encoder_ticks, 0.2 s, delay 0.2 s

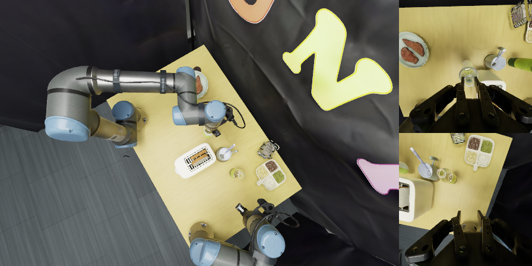R joints -48 -57 -119 -93 91 27, 280 -341 295, 0 1 -100, 26 -97 -1, 45. L joints -117 -89 -104 -78 90 -28, 359 86 255, 0 0 -100, 0 -100 0, 27. Camera 224 -31 1158, 8 13 -99, 86 -51 0
1504,1399,691,988,3080,2350,45,714,1039,869,1164,3074,1729,27

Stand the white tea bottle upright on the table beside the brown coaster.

1504,1399,691,988,3080,2350,45,696,990,883,1199,3074,1711,27
